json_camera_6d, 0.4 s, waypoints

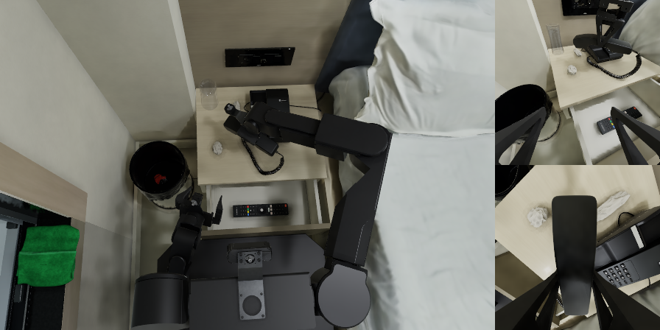R 11 -103 1162, -11 21 97, 55 -80 24, 46. L -135 94 1110, 24 -69 68, 96 28 -5, 99. Camera 1548, 4 -31 -95
{"right": {"position": [0.011, -0.103, 1.162], "rotation": [-0.831, -0.556, 0.026, 0.545, -0.803, 0.241], "gripper": 0.046}, "left": {"position": [-0.135, 0.094, 1.110], "rotation": [0.154, -0.666, -0.729, 0.958, 0.281, -0.055], "gripper": 0.099}}

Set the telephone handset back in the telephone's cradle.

{"right": {"position": [0.033, -0.154, 1.170], "rotation": [-0.485, -0.871, 0.085, 0.869, -0.469, 0.157], "gripper": 0.030}, "left": {"position": [-0.135, 0.094, 1.110], "rotation": [0.155, -0.668, -0.728, 0.958, 0.283, -0.056], "gripper": 0.100}}
